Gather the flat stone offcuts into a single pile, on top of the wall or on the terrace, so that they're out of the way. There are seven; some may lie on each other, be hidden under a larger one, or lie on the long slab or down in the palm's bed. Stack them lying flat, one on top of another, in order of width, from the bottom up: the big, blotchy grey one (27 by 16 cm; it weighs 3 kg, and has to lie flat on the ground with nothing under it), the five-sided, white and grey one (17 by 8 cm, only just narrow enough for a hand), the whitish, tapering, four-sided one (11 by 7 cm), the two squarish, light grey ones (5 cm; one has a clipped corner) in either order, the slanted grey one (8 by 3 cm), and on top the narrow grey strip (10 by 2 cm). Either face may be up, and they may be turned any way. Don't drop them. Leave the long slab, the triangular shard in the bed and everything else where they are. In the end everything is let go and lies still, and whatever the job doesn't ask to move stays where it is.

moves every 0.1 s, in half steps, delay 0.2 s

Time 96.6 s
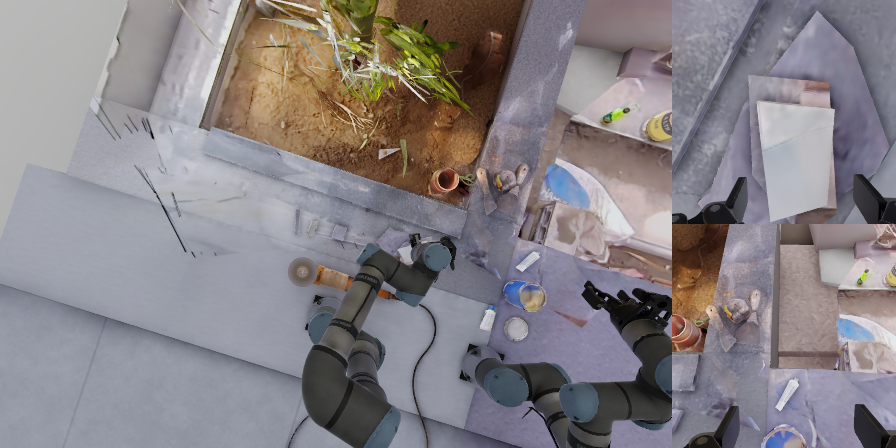C587 R677754222514587548596500473087 L569839240500600500522500403083

L500500500
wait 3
L476502502500490500500
L418508501500462500500
L350516494500428500500
L298530479500400500500
L285542462498388501500
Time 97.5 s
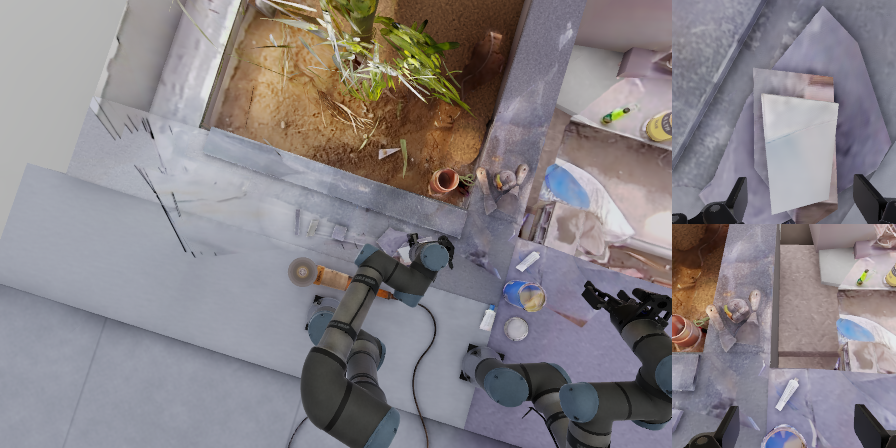C587 R677754222514587548596500473087 L564839241500600500530500405083

L317544455498400501500
L374536463498428501500
L427526474500454500500
L463514485500476500500
L481508492500488500500
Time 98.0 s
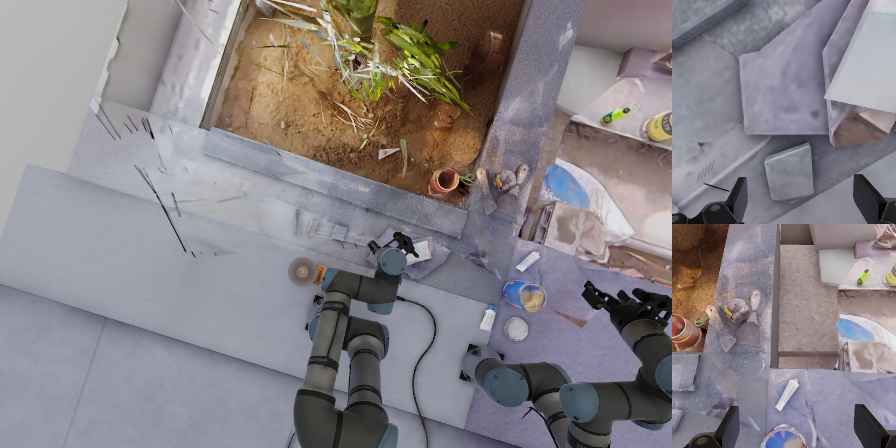C587 R677754222514587548596500473087 L538844236500600500570500428083

L491504496
L496502499
hold
hold
hold
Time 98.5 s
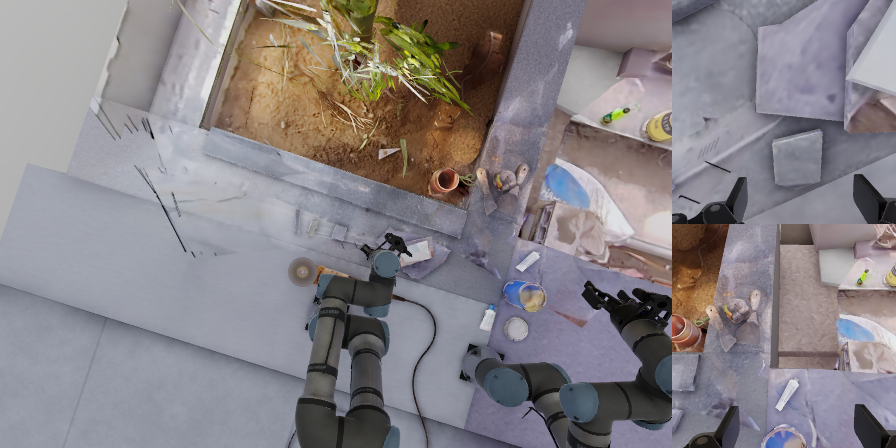C587 R677754222514587548596500473087 L535845235500600500575500434083

hold
L502512499500502500492
L499524498500502500492
L499530496500502500492
L499538496
L499542496500500500494
L499542496
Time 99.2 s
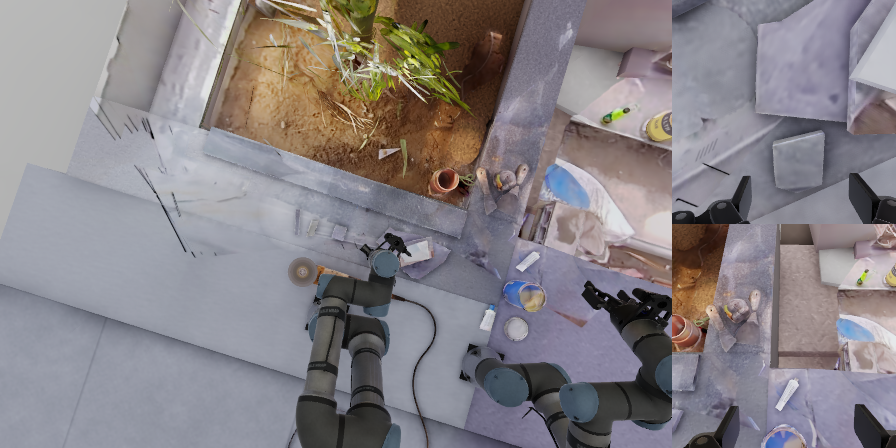C587 R677754222514587548596500473087 L535847235500600500575500434076

L499544498
L499546498
L499536498
L499530498
L500526500
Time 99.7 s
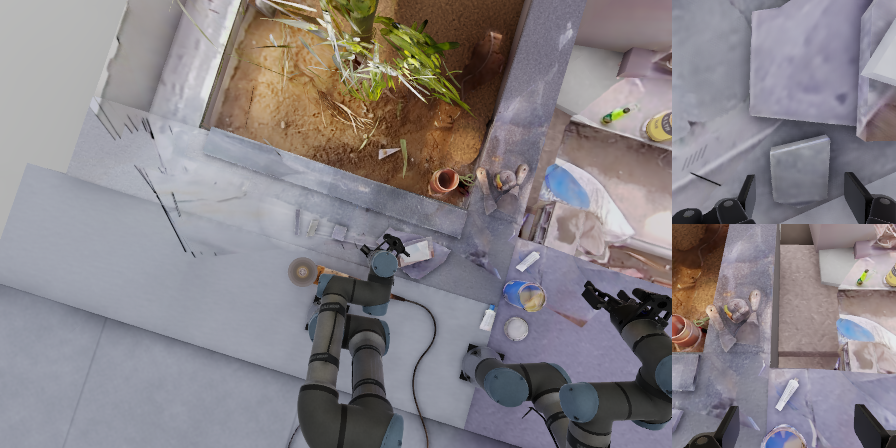C587 R677754222514587548596500473087 L535854235500600500575500434071

L500518500
L500512500
L500508500500500500460
L500504500500500500460
L500502500500500500460
